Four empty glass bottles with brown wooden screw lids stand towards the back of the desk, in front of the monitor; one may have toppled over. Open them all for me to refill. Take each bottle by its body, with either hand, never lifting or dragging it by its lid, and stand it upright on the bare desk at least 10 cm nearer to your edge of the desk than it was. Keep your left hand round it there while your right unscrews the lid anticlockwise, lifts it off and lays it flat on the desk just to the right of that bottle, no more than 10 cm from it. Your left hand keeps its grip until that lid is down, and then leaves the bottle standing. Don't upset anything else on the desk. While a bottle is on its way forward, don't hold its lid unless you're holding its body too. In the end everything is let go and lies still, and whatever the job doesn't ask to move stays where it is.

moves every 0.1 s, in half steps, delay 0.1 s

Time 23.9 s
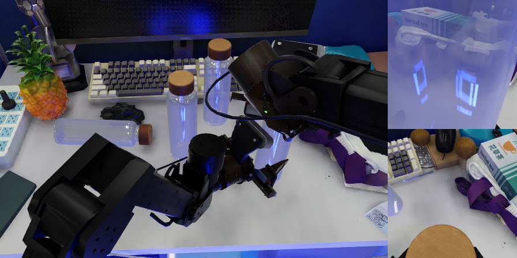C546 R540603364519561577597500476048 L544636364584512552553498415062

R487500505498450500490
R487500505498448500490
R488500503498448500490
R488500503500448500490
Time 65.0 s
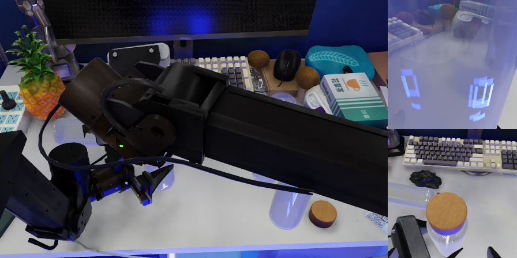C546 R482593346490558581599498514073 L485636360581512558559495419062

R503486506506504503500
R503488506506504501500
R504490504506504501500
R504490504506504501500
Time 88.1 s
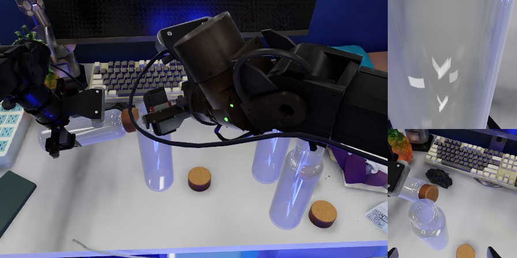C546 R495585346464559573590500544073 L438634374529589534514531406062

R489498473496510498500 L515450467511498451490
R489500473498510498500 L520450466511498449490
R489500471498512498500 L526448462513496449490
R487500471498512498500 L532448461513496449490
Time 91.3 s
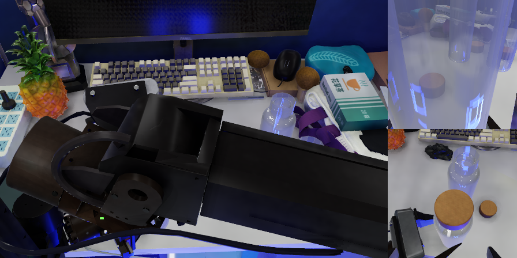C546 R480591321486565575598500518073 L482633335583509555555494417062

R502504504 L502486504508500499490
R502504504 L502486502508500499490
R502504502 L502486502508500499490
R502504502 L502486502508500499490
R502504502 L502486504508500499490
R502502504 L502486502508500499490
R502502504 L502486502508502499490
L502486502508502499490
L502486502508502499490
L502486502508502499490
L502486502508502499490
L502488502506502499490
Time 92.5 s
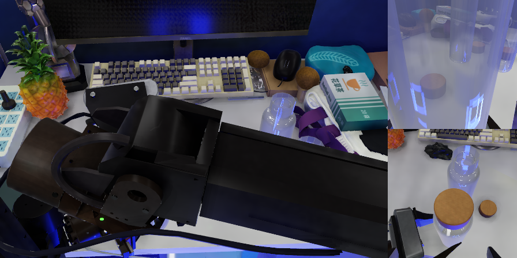C546 R480591322486565575598499518073 L482632335583508555556495417062

L502492500
hold
hold
hold
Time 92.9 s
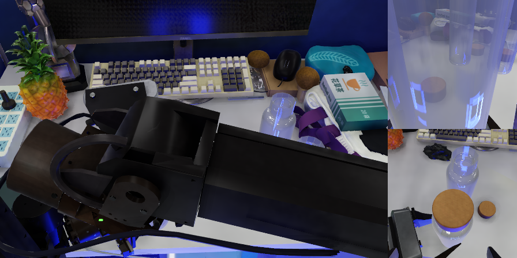C546 R480591322487564575598499518073 L482632335583507555555496417062

L500504500
L500510500
L500510500
hold
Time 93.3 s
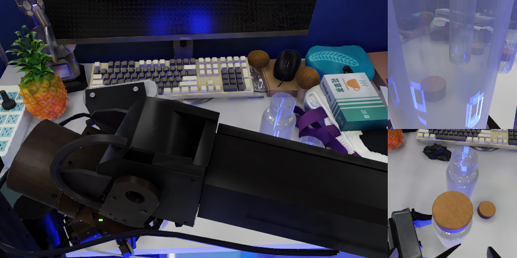C546 R480591322487564576598499518073 L482633335583507555555496417062

hold
hold
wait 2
L500506500
L500512500
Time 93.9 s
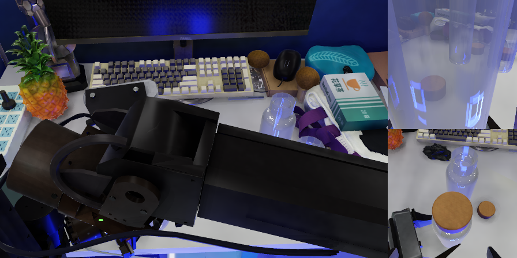C546 R480591322487564576598499518073 L482633335583506555555496417062

L500508500
L500504500
L500504500
L498504500
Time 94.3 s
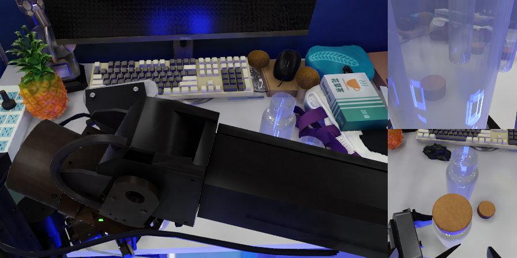C546 R480591322487564576598499518073 L482634335584506555555497416062

L498504500
L500504500
L500504500
L498504500
L498504500
L500504500
L500504500
L500504500
L498504500
L498504500
L500504500
L500504500
L498504500
L498504500
L500504500
L500504500
L498504500
L498504500
L500504500
L500504500
L498504500
L498504500
R500516516500506500500
R501532534500510500500 L500502500500500500490
R499542546502514502500
R497542548502514502500
R496536542502512502500
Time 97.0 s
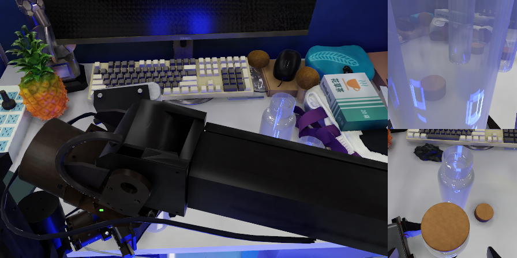C546 R480598330493564577599498511073 L482634335584506554555497416062

R496532536500508502500
R497522526
R498518520
R497512510500500502460
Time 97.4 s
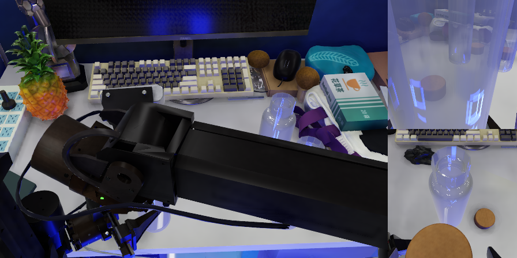C546 R481603335497564577600498506073 L482634335584505554555497416062

R496504502500500502460
R496502498498498502460
R500502498500500500460
R500502498500500500460
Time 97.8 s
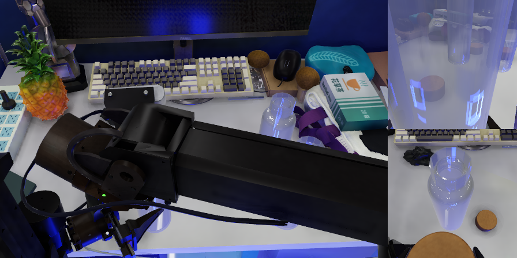C546 R480603336496564577600499506049 L483634335584505554554497416062

R500500498500500500460
R498500498500482500490
R498500498500466500490
R492502495496454498490
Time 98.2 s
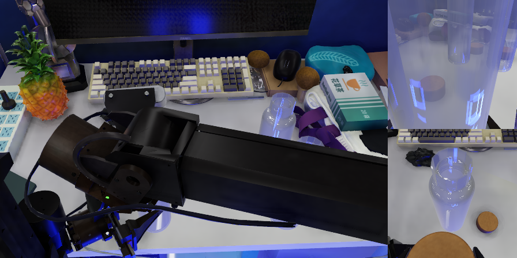C546 R480603336490562578599500513049 L483634335584505554554498416062

R492502495496450498490
R493502493496448498490
R493502493496448496490
R493502491496448496490
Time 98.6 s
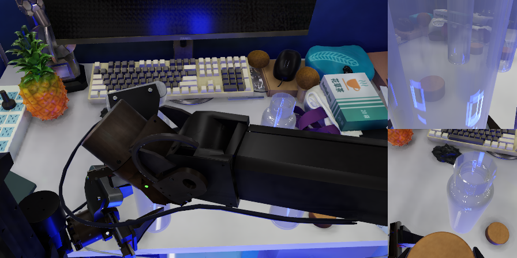C546 R480603336469564571591500540049 L483634335584505554554497416062

R493502491498450498490
R495502491498450498490
R495502491498450498490
R495502489498448498490
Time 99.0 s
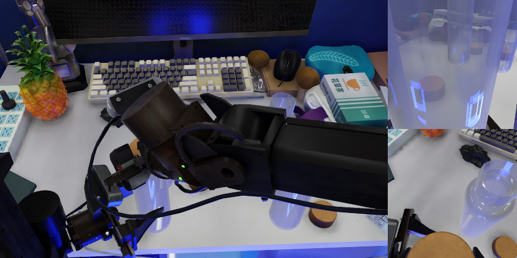C546 R479603335450565558577501564049 L483634335584505554554497416062

R497502490500448498490
R497502490500450498490
R497502488500450498490
R499502488498450500490
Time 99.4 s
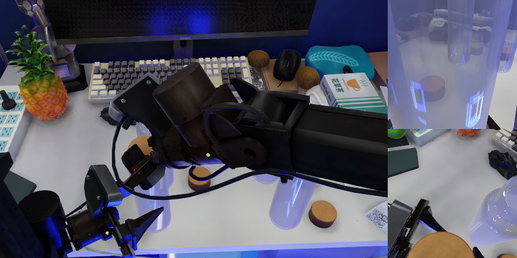C546 R479603335436565541555501584049 L483634335584505554554496416062

R499502488498450500490
R499502488498450500490
R499502488498452498490
R499500488498454498490
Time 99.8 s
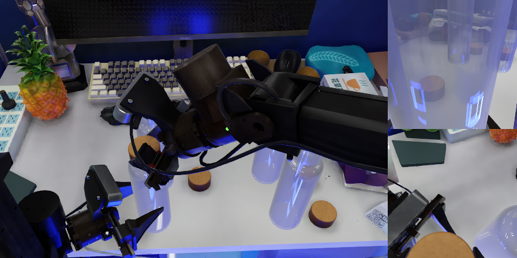C546 R479603334427565521528502596049 L483634335584505554554497416062

R501500488498454500490
R501484490498468500490
R501468490498482500490
R503452492498492500490
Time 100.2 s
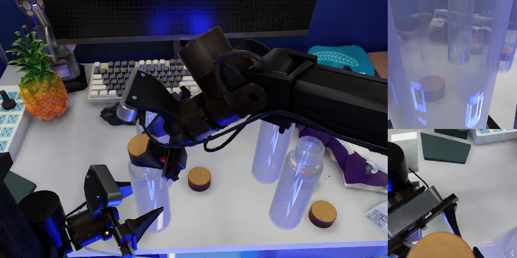C546 R479600333425566506510502599049 L483634335584505554554497416062

R501448494
R517462494498506502490
R529478493498518504490
R545488494498530504490
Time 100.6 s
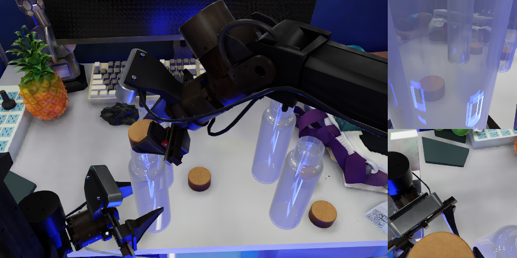C546 R482595333427568510515502599049 L483634335584505554554497416062

R550486499501538506490
R554492499501540508490
R554496501501542508490
R544504500501536508490
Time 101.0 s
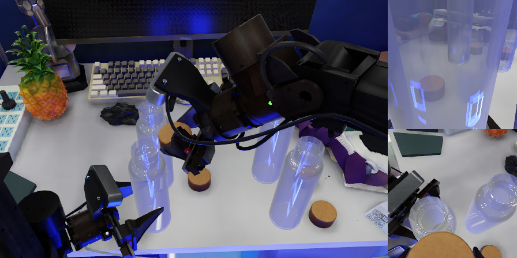C546 R494596334432567529540501592049 L483634335584505554554497416062

R536512500501532508490
R520530500499524506490
R512540499499520506490
R500552500501514508490
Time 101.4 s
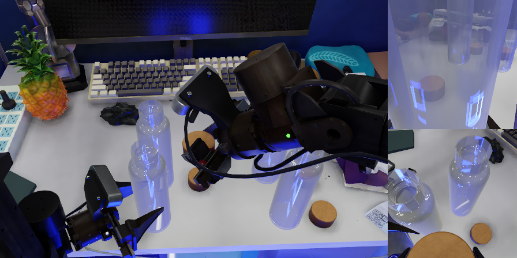C546 R501603334440568542556500583049 L483634335584505554554497416062

R494556499501512508490
R490556501503510508490
R490558501503508508490
R490564501501508508490
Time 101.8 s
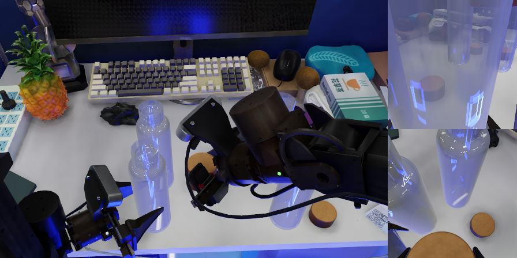C546 R501616334443567547563499578049 L483634335584505554554497416062

R490562501501508508490
R488562501501508508490
R488562501501508506490
R490562501501508506490
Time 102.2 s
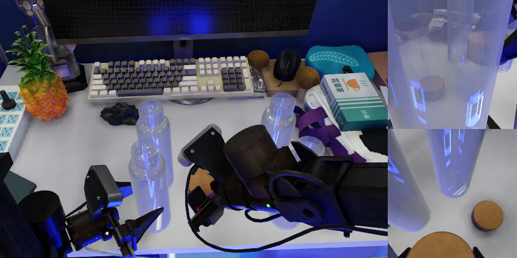C546 R502631334446567550567499574049 L483634335584505554554497416062

R490562499501508508490
R490558499501506508490
R490548501501504508490
R490534501503504506490
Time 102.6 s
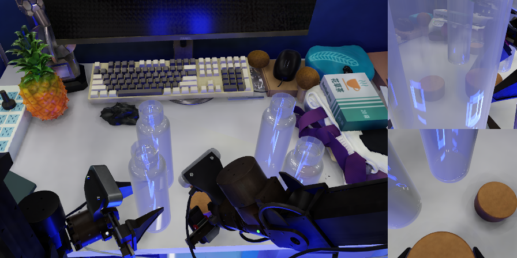C546 R502643334448567553571499570049 L483634335584505554554497416062

R490516499501502506490
R490512499501500506490
R490514499501498506490
R492520497
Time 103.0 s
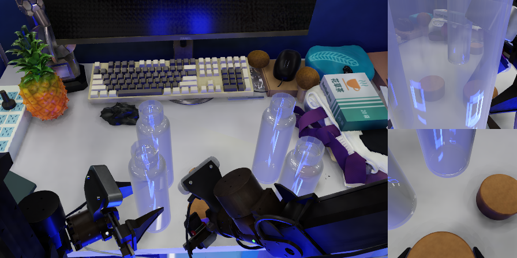C546 R501648334449566555572499569049 L483634335584505554554497416062

R494514497
R492510497
R492510497
R494512497
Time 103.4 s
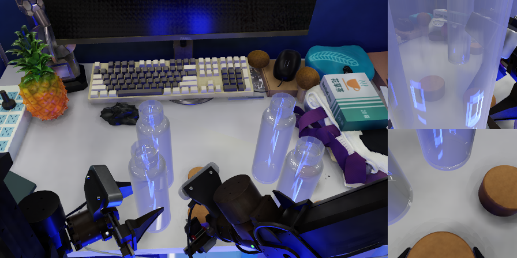C546 R501651334449566555572499569049 L483634335584505554554497416062

R494512497
R492504497
R492500497
R494500495
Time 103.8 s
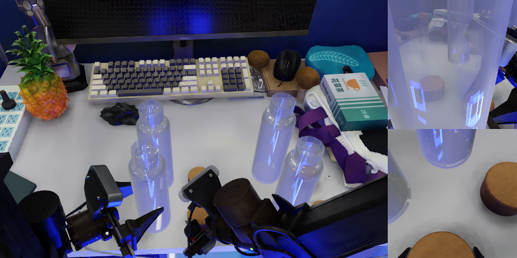C546 R501652334448565555572499569049 L483634335584505554554497416062

R496502496
R496502496
R494500495
R495500493
R494502495
R496502496
R496500496
R495500493
R495502493
R496502496
R496500496
R494500495
R495502493
R497500494
R496500496
R496502496
R495502493
R495500493
R496500496
R496502496
R496502496
R495500493
R495500493498498502515
R496502496498498502515
R496502496498498502513
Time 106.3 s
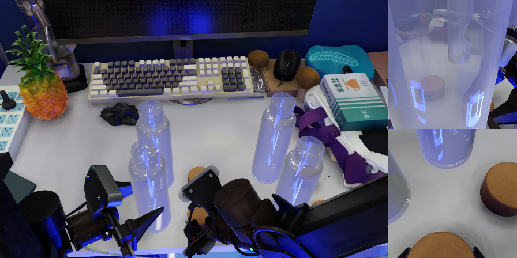C546 R501652334448565555573499569061 L483634335584505554554497416062

R494500495
R494498495
R494500495
R496500496
R494472495
R494444495
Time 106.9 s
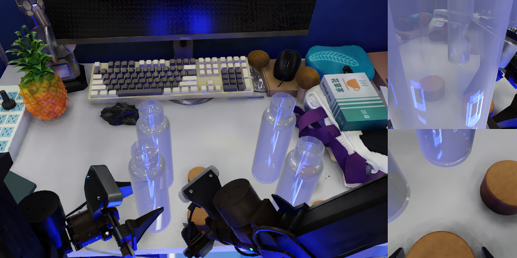C546 R502652334449566555573499569063 L483634335584505554554497416062

R494424497500494504500 L500500500500500500526
R494424495500492504500 L500500500500500500526
R497430492498490502500 L500498500500502500521
R499430494498488500500 L504492496504504498500
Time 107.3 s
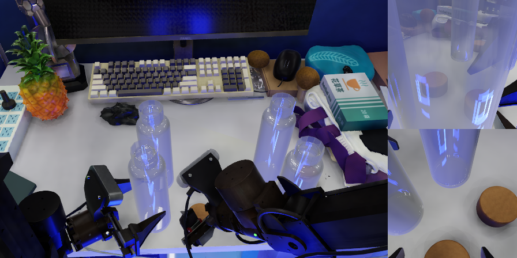C546 R500638334446565554571500571063 L482635336583507556556495417086

R499428494498488500500 L484488482504504498500
R497428494498486500500 L463484470506504499500
R497428492498486500500 L449478463508506499500
R497428492498486502500 L452476459508508499500
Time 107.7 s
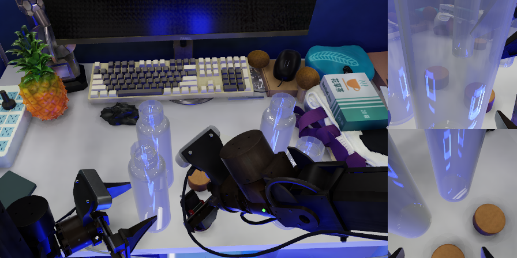C546 R500624335444565551567500574063 L475634332582507557557494418086

R499428492498486502500 L452480457508508501500
R497428494498486500500 L454484457506508501500
R497428494498488500500 L475488471504508500500
R497428492498488500500 L496490483504508500500
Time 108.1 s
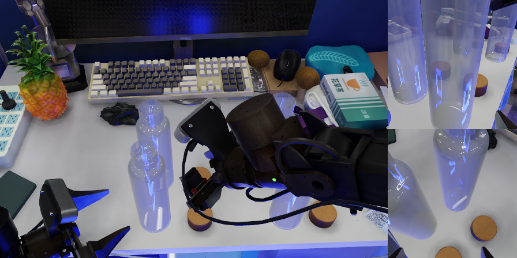C546 R500611335441565547563500578063 L466632326582506557557495418086

R499432490498488502500 L505494492504506500500
R499442490500488502500 L505494494506506499500
R499452492500488502500 L505492494506506499500
R497470494500492502500 L505490494506506501500
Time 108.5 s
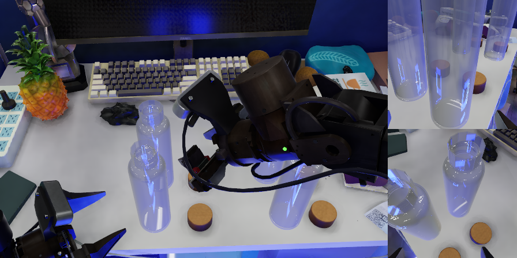C546 R500600335439566544559500581063 L466632326582506556556495418086

R497474494500492502500 L505490494504504500500
R497474492498492502500 L505492494504504500500
R497472494500492502500 L505494494504504498500
R497478494500494502500 L504494496504504498500
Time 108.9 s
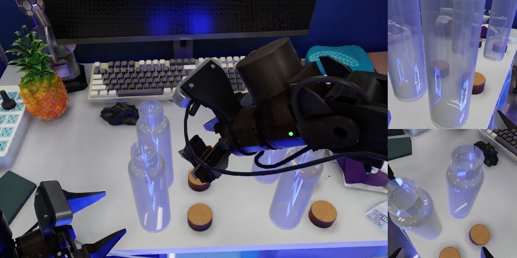C546 R500596334438566543557500582063 L466632326583506556556495418086

R497482494498494502500 L504492496506504501500
R494480495498494504500 L504492496506504501500
R494480495500494502500 L502492496504504500500
R494484495500494502500 L502492496504504500500
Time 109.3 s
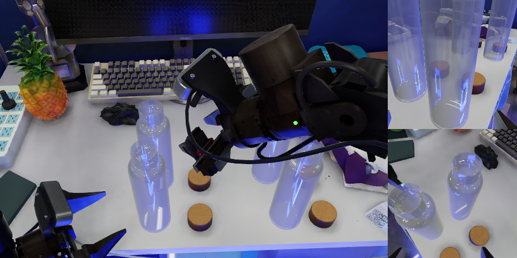C546 R500593334437566542556501583063 L466632326583506556556495418086

R494490495 L504494496504504500500
R494494495 L504494496504504500500
R494496495 L502494498506504501500
R494496495 L502494496506504501500
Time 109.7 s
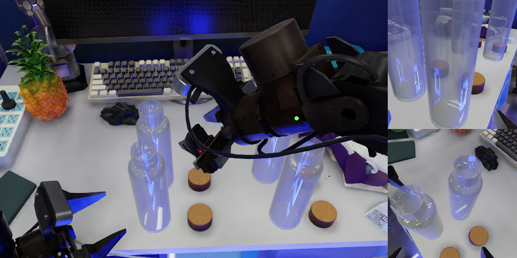C546 R500592334437566542556500583063 L466632326583507556556494418086

R494496495 L504492496506504501500
R494496495 L504492496506504501500
R494496495 L502492498506504501500
R494496495 L502492496506504501500
R496496498 L504492496506504501500
R498496498 L504492496504504498500
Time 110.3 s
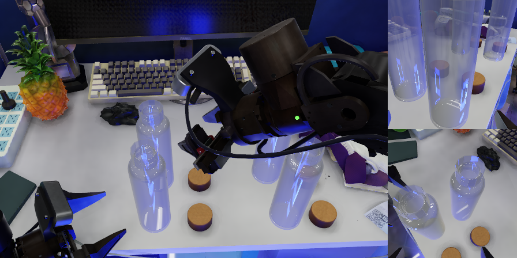C546 R500592334436566540554501584063 L466632326583507556556495418086

L502492496504504498500
L502492496506504501500
L504494496506504501500
L504494496504504500500
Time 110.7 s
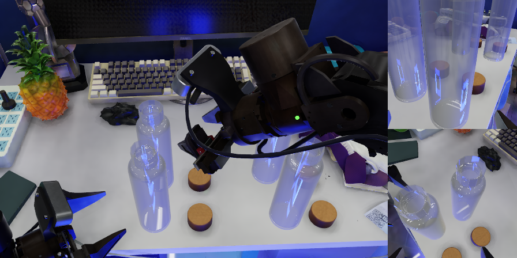C546 R500592334436566540554501584063 L466632326583506556556495418086

L504492496504504500500
L502494496504504500500
L502494496504504500500
L504494496504504500500
L504492496504504498500
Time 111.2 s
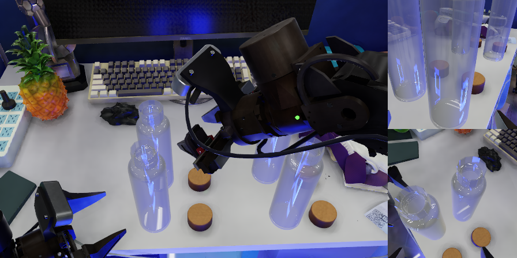C546 R499592334436565540554501584063 L466632326583507556556494418086

L502492498506504499500
L502492498506504501500
L504492496506504501500
L504492496504504500500
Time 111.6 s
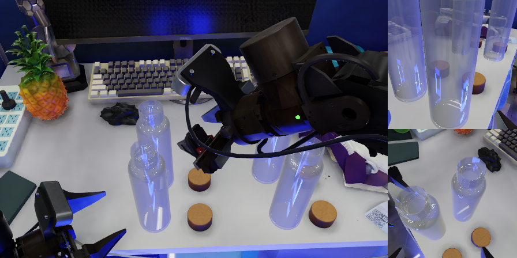C546 R499591334436565540554501584063 L466632326583506556556495418086

L502492496504504500500
L502494496504504500500
L504494496504504500500
L504492496506504501500
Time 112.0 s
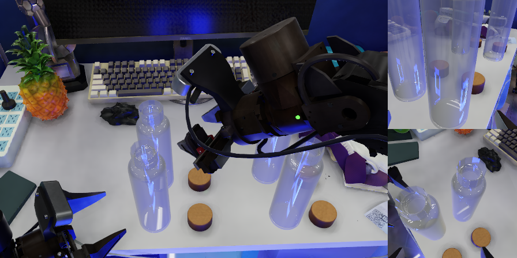C546 R499591334436565540554501584063 L466632326583507556556494418086

L502492496506504499500
L502492496506504501500
L504492496506504501500
L504494496504504500500
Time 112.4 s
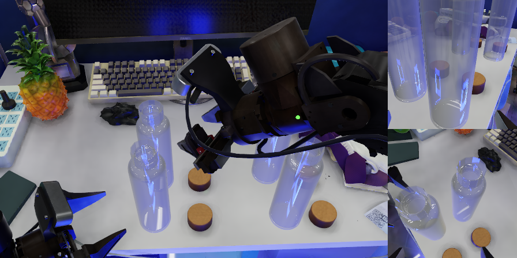C546 R499591334436565540554501584063 L466632326583506556556495418086

L502494496
L502494496504504498500
L504494496504504498500
L504492496506504501500
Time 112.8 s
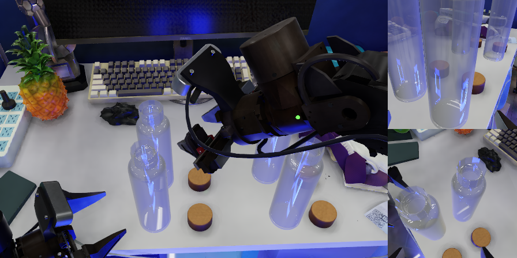C546 R499591334436565540554501584063 L466632326583506556556495418086

L504492496504504500500
L502492496504504500500
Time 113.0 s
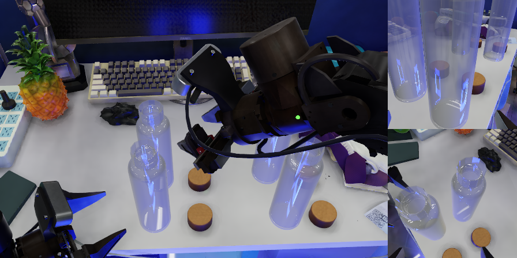C546 R499591334436565540554501584063 L466632326583506556556495418086

done
